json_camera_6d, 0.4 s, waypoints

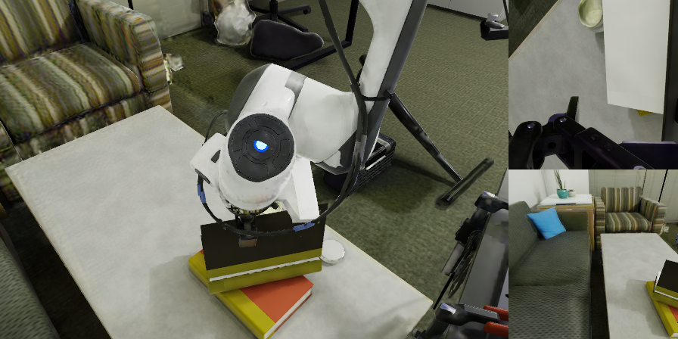R -24 74 715, -8 29 96, 10 96 -28, 89. Camera 756, 0 -76 -66
{"arm": {"position": [-0.024, 0.074, 0.715], "rotation": [0.991, -0.075, 0.106, 0.102, 0.956, -0.277], "gripper": 0.089}}

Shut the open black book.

{"arm": {"position": [-0.032, 0.059, 0.778], "rotation": [0.991, -0.092, 0.101, 0.118, 0.946, -0.301], "gripper": 0.089}}
